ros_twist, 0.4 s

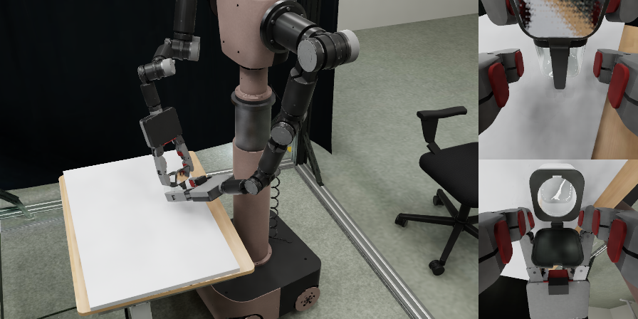R 294 -71 99, -12 32 -94, -96 -29 2, 106. L 293 -57 43, 29 -83 -47, -95 -30 -5, 106. Base. Camera 911 1478 1306, -41 -72 -56, -87 50 0

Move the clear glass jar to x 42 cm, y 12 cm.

right_twist: {linear: {x: -0.003, y: 0.014, z: 0.025}, angular: {x: -0.01, y: -0.01, z: 0.02}}
right_gripper: {position: 0.106}
left_twist: {linear: {x: 0.005, y: -0.025, z: 0.002}, angular: {x: -0.09, y: -0.01, z: 0.01}}
left_gripper: {position: 0.106}
cmd_vel: {linear: {x: 0.000, y: 0.000}, angular: {z: 0.000}}
